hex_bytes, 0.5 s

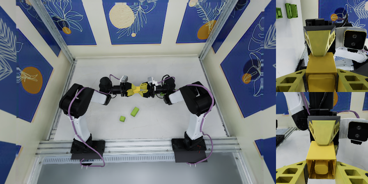R 0 691 424, -100 0 -2, -2 5 100, 30. L -27 689 425, 100 1 0, 1 -100 2, 31. Camera 851, -1 86 51, 100 1 0

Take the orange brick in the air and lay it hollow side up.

8008008007FE7E57FEBD780080080080080080051D
